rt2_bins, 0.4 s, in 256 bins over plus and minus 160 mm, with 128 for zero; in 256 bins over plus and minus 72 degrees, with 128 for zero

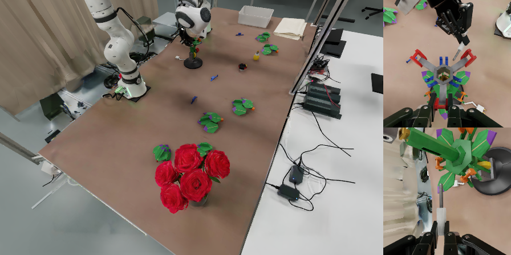R 184 -161 251, -65 32 -69, 70 -10 -70, 14. L 165 21 355, 19 -47 -86, -92 -39 1, 19. Camera 859 -1159 866, -32 51 -80, 86 50 -3

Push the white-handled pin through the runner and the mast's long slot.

0 122 143 128 128 128 128 255 128 128 128 128 128 128 254
